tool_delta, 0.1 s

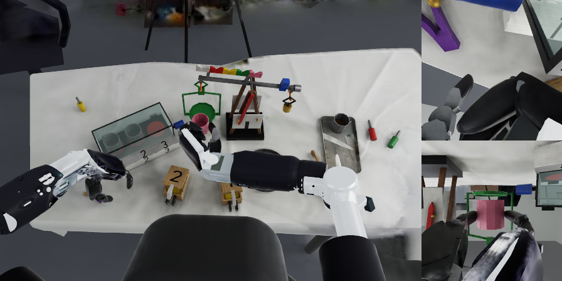R -29 800 476, 1 34 94, -100 0 1, 39, tips 20 -7 149, 13 55 147, 0 30 93, -13 21 91, -33 33 93. L -227 858 319, 32 87 -39, 77 0 63, 43, tips 19 5 149, 29 68 138, 28 31 78, 40 30 74, 52 32 72. Camera 895, 0 88 48, 100 0 0

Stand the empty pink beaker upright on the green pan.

R498500501500500500476t500500500 L500500500500500500507t500500500i500500500
